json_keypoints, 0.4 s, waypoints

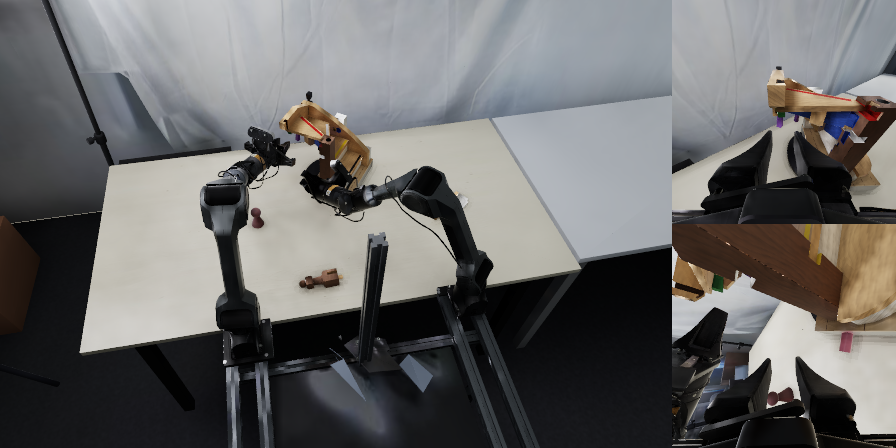R 417 67 117, 78 45 -42, -14 -54 -83, 30. L 526 126 198, 76 -60 -24, -62 -79 0, 25. Camera -560 166 1146, 62 -12 -78, -18 -98 0
{"right": {"points": [323.2, 13.1, 168.4, 420.6, 81.0, 138.1, 413.8, 54.0, 96.6]}, "left": {"points": [434.4, 198.2, 227.0, 512.3, 108.8, 197.8, 539.9, 144.1, 197.8]}}

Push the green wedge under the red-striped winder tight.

{"right": {"points": [323.2, 12.9, 168.4, 420.7, 80.8, 138.2, 413.8, 53.8, 96.5]}, "left": {"points": [440.2, 195.1, 229.6, 519.0, 106.3, 201.1, 546.4, 142.1, 200.9]}}
